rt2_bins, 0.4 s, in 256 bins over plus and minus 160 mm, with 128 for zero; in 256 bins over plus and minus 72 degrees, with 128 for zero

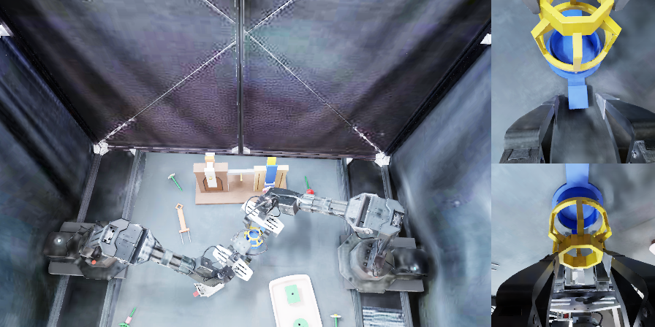R 71 -64 91, -28 20 -94, -57 -82 0, 43. L 18 -28 14, 55 -37 -74, -56 -83 0, 39. Camera -240 -37 1267, 44 1 -90, 4 -100 1

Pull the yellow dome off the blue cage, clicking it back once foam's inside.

0 134 123 156 128 128 128 255 113 147 162 130 128 125 52
